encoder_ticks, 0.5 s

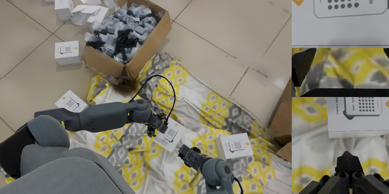R joints -45 56 -22 96 -26 -23 -59, 349 -32 131, 7 40 -91, 96 22 17, 0. L joints 65 -61 -1 -92 34 28 50, 363 134 59, 24 -29 -93, -96 -23 -18, 97. Camera 137 10 1181, 24 26 -93, 74 -67 0
1539,2685,1795,3145,1749,1788,1376,0,2783,1357,2041,1002,2440,2368,2619,97

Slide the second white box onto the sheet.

1528,2694,1811,3145,1733,1791,1365,0,2781,1329,2027,1008,2475,2363,2647,96
